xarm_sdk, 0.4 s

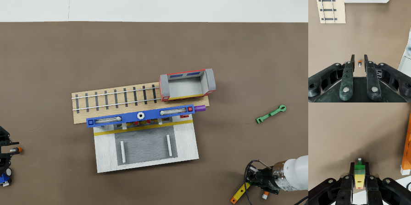R 275 -366 19, -29 23 -93, -64 -76 1, 18. L 416 402 260, 0 0 -100, -99 -14 0, 23. Camera 454 15 873, 15 -1 -99, 0 -100 1
right.set_servo_cartesian([275.1, -365.7, 19.5, 179.5, 21.6, -40.3])
right.set_gripper_position(176)
left.set_servo_cartesian([415.7, 402.4, 259.6, -179.9, -0.1, -82.2])
left.set_gripper_position(226)

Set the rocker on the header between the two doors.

right.set_servo_cartesian([274.9, -365.0, 20.9, 180.0, 21.9, -40.2])
right.set_gripper_position(0)
left.set_servo_cartesian([415.7, 402.5, 259.6, -179.9, 0.0, -82.2])
left.set_gripper_position(228)
